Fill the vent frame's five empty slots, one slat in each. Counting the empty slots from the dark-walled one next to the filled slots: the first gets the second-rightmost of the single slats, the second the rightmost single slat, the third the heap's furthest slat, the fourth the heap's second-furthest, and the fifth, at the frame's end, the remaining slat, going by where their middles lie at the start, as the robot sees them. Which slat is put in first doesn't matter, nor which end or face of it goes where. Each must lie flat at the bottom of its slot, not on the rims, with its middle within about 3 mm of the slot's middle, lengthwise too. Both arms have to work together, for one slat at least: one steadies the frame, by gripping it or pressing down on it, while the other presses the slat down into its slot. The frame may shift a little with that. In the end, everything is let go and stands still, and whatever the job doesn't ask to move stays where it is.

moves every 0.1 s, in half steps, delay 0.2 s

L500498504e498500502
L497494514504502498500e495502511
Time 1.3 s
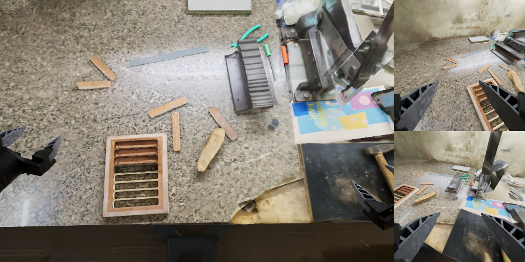C571 R593639279469558575592499539082e593626159 L420640300519558579597500477083e383624179

L497486530505504493500e490504523
L495482547507506491500e484504536
L494478563511508489500e481506548
L491482573511510487500e480506558
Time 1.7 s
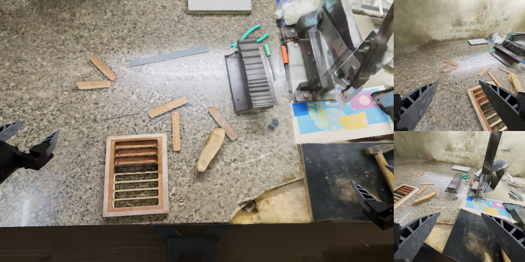C571 R593639279469558575592499539082e593626159 L419638304522555580597498475083e382625182

L491484585513512489500e479506571
L494490595513512491500e480508580
L498502601511516493500e485506592
L505512606510518497500e490504600
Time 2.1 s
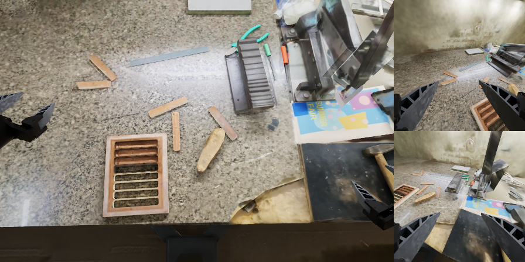C571 R593639279469558575592499539082e593626159 L417634323533544583594493466083e378626197

L509526608506520501500e497502607
L519540607505524508500e505500610
L527558602503526514500e514500613
L536576593500528520500e524498612
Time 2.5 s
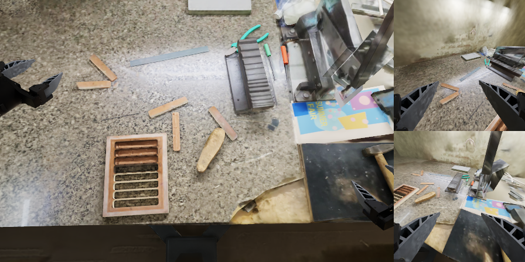C571 R593639279469558575592499539082e593626159 L418637344545539580588498452083e377627217

L541590582497530526500e534496611
L541596570495534531500e544494610
L540602556492536537500e553492607
L535604543488536541500e561490600
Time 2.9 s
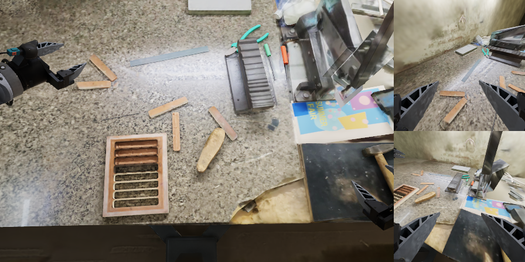C571 R593639279469558575592499539082e593626159 L426655361554549568573512433083e383626239

L527600529487536546500e568490594
L512594517485536550500e571488585
L501580506481534550500e576488577
L486564501481530550500e577488566
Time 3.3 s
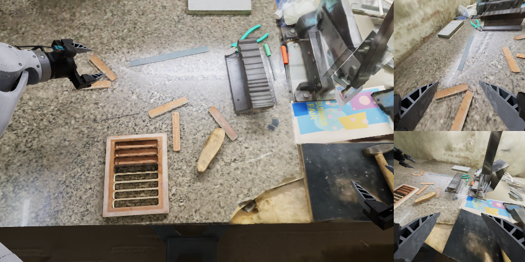C571 R593639279469558575592499539082e593626159 L430676366550572548545525414083e396624258

L478544496481528548500e576488558
L469528491481524548500e573488549
L465512494485520546500e568490539
L465500492486516540500e561492530
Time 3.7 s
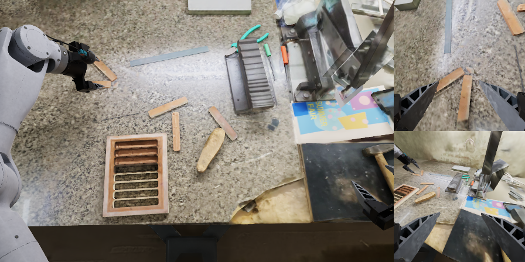C571 R593639279469558575592499539082e593626159 L426686365531591529520523405083e409622269

L469490491487512533500e553494525
L473484493489508529500e544494520
L483486496492506521500e533496513
L492490499497504512500e519498506
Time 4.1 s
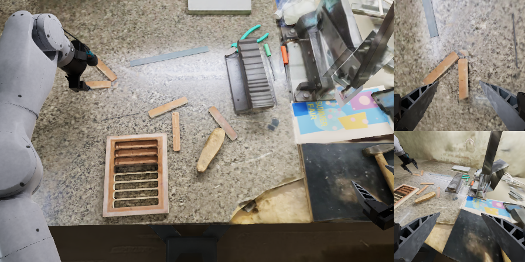C571 R593639279469558575592499539082e593626159 L418686362505599516503515401083e420620275

L496496500e506498501
hold
hold
hold
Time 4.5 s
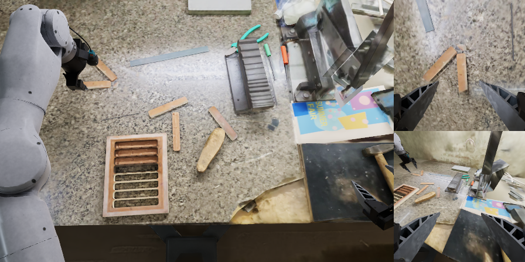C571 R593639279469558575592499539082e593626159 L417685362500599514501514401083e423620276

hold
L500504500500498500460
L500510498500498500460
L502518496498496500466
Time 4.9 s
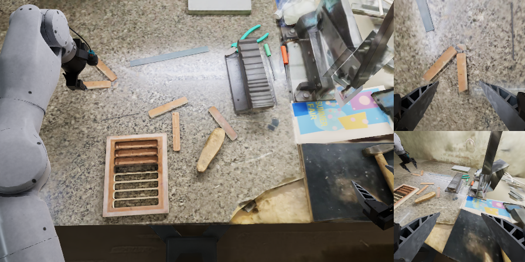C571 R593639279469558575592499539082e593626159 L417685362500599514501514401069e423620276

L499526492496494500485
L499530494496494500494
L501530494498494500500
L502526496
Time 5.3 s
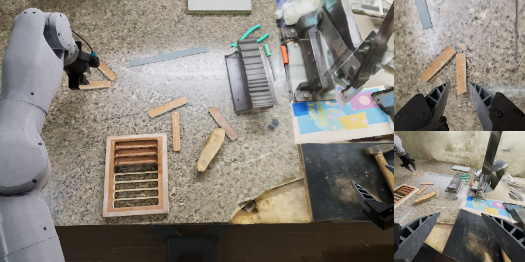C571 R593639279469558575592499539082e593626159 L417688361499599513504513401035e423621276

L499524494
L498522496
L498516496e506504503
L498512498
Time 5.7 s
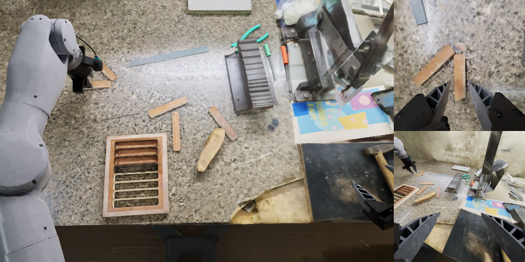C571 R593639279469558575592499539082e593626159 L417693361499599513506513401035e422623276

L496508498
L500506500500498500475
L500504498498498500475
L500502498498500500487
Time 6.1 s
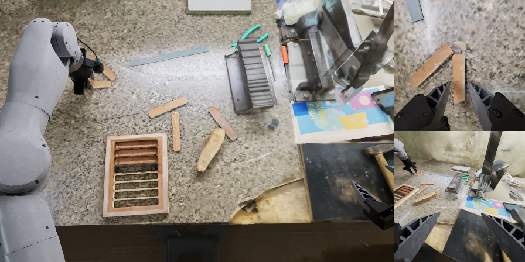C571 R593639279469558575592499539082e593626159 L417695361499599513507513401024e422623276

L502502500500500500493
L500502498500500500493
L498502498500500500493
L498492498
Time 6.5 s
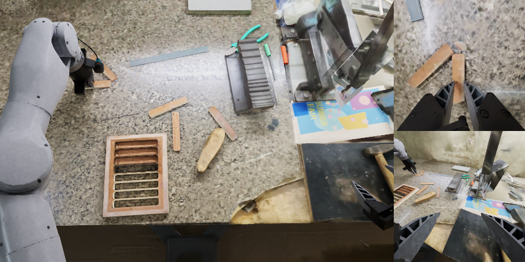C571 R593639279469558575592499539082e593626159 L417695361499599513507513401017e423623276

L498480498
L501464494
L503456490
L499470494
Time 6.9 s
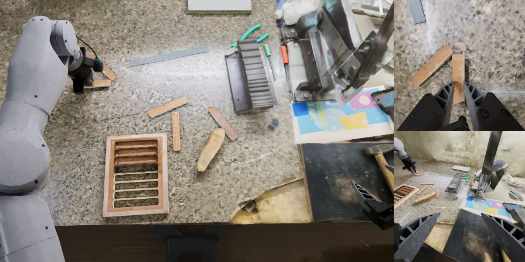C571 R593639279469558575592499539082e593626159 L418691360499599513507513401017e422621276

L496490498
L498502496
L498502496
hold
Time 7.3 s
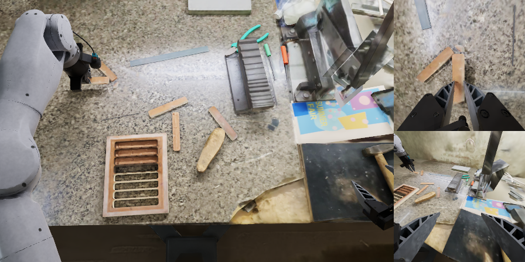C571 R593639279469558575592499539082e593626159 L418687360499599513507513401017e420618275

hold
hold
hold
hold
hold
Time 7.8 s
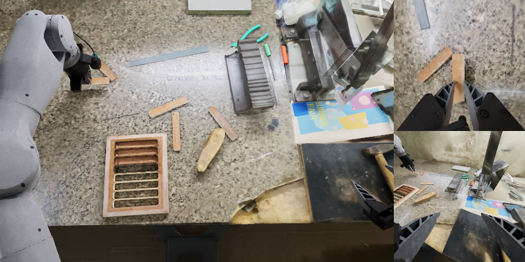C571 R593639279469558575592499539082e593626159 L418687359499599513507513401017e420618275

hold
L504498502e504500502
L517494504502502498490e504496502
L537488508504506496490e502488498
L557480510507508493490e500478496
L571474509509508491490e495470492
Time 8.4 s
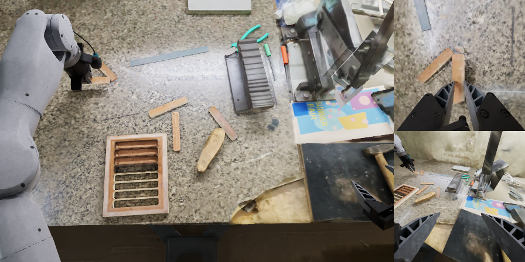C571 R593639279469558575592499539082e593626159 L420686360500599514506514401017e420616274

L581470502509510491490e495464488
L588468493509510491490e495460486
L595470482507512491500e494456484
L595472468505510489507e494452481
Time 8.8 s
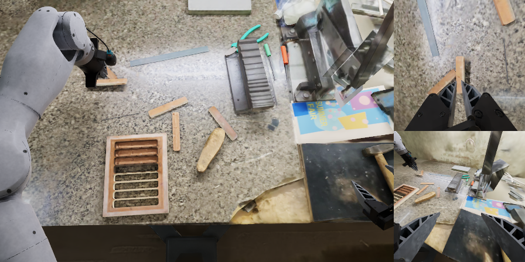C571 R593639279469558575592499539082e593626159 L434682361507598520502520402006e419611273

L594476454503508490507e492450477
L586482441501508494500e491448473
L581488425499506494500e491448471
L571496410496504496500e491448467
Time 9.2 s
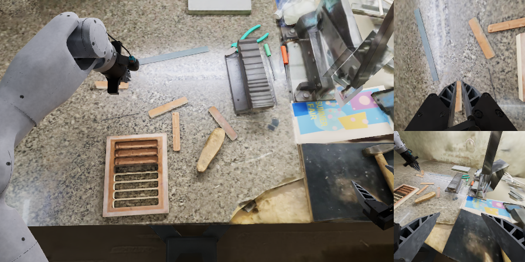C571 R593639279469558575592499539082e593626159 L456676353516596522497523403009e417600268

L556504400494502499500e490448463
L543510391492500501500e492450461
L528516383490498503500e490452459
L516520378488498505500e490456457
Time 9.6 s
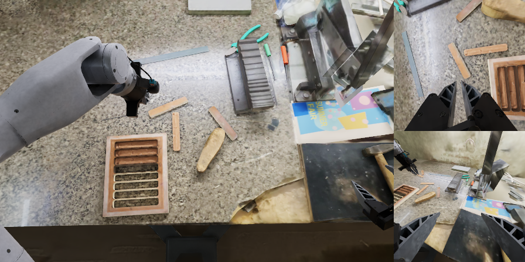C571 R593639279469558575592499539082e593626159 L468677336519596519497520402009e416591262

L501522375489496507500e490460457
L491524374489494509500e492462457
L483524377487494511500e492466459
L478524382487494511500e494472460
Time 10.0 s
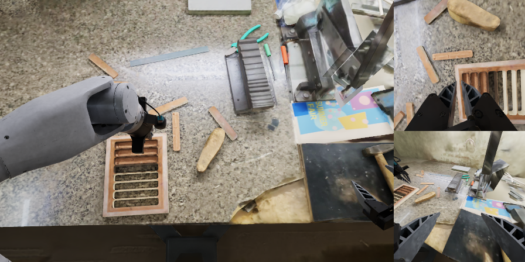C571 R593639279469558575592499539082e593626159 L470681311514598512500513401009e414583253

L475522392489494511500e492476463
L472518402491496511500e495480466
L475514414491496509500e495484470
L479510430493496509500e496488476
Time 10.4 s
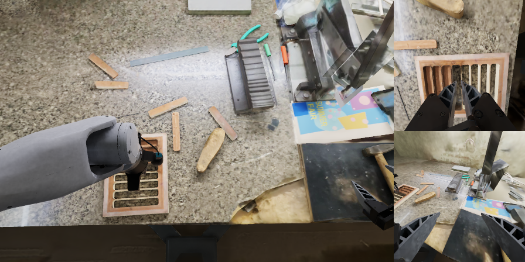C571 R593639279469558575592499539082e593626159 L465686286505600504504504400009e412577245

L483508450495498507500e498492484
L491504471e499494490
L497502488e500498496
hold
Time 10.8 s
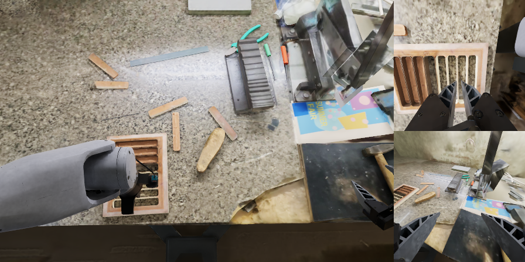C571 R593639279469558575592499539082e593626159 L462688275500600500506500400009e412575241

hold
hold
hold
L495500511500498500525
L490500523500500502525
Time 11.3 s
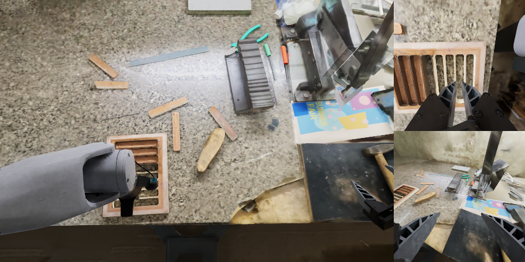C571 R593639279469558575592499539082e593626159 L462688275500600500506500400009e412575241

L489500529500500502514
L491500525e520490502
L489500525e520488502
L485498528
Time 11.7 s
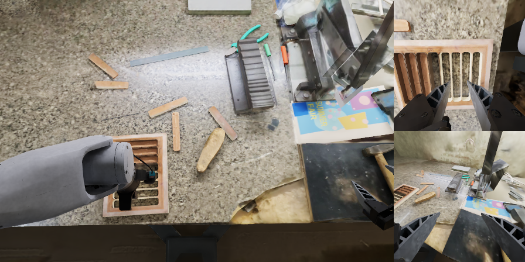C571 R593639279469558575592499539082e593626159 L460688279500600500506500400033e413575242

L487498529
L489500527502502502500
L489500527
L489500527
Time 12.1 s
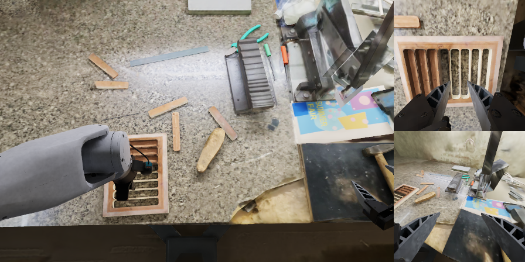C571 R593639279469558575592499539082e593626159 L458688284500600501506501400033e415574243

L490500523
L490502523500500502500
L489502525
L487500528500500504500
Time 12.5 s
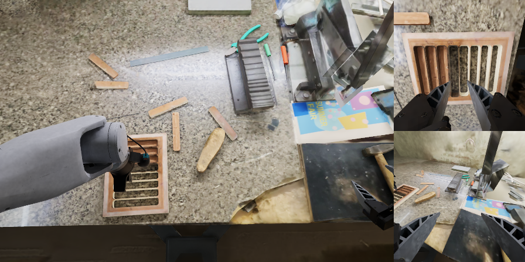C571 R593639279469558575592499539082e593626159 L455687290499600501506501400033e416574244

L487500528
L489500527
L489500527500502502500
L489500527
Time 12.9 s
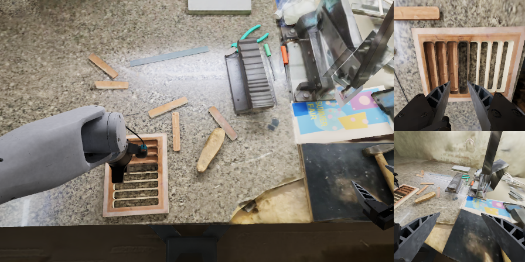C571 R593639279469558575592499539082e593626159 L453687295497600502506502400033e418575247

L489500525
L489500525502500502500
L489500527
L489502527500502502500
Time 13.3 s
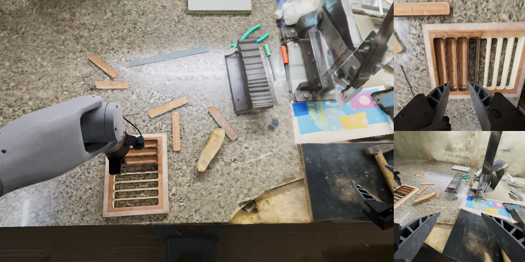C571 R593639279469558575592499539082e593626159 L451687301497600503505503400033e419576249

L487502528
L487500528500502504500
L489500527
L489500527
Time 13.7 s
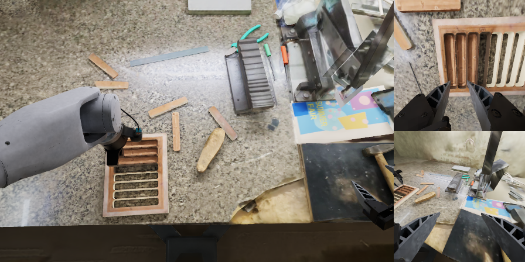C571 R593639279469558575592499539082e593626159 L448687306495600503504503400033e420577251

L489500525
L489500527
L489502527502502502500
L487502528
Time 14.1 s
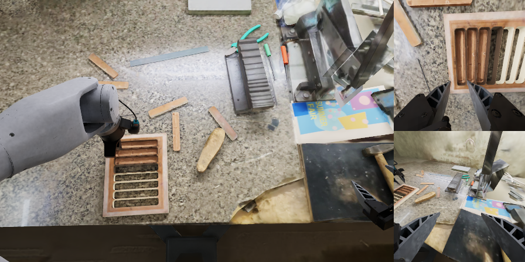C571 R593639279469558575592499539082e593626159 L446687312495600503504503400033e421578253

L489500527500500504500
L489500527
L489500527
L487500528500502502500
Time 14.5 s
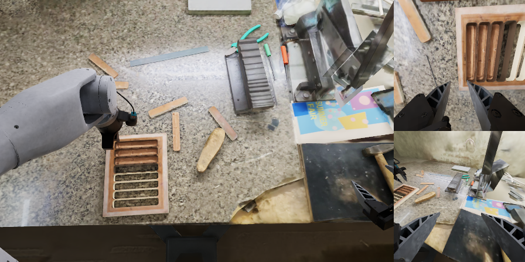C571 R593639279469558575592499539082e593626159 L444687317493600504504505400033e423579256

L489500527
L489502525
L489502525502502502500
L489500527
